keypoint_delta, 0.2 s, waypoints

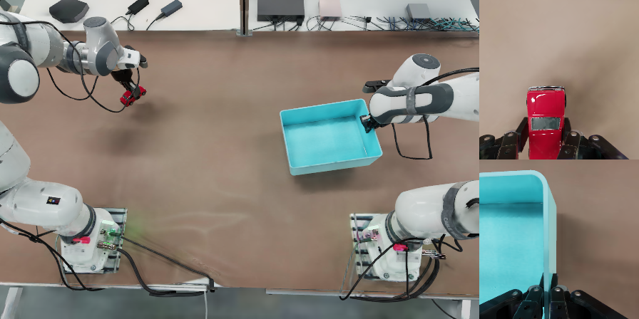R 461 945 550, -5 100 -1, 99 5 11, 5. L -463 985 756, 1 100 -2, 73 -2 -68, 42. Camera 1073, -2 91 42, 100 2 0

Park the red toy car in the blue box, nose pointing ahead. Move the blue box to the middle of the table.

R453502520499500501489500500 L534492480472501536525499475
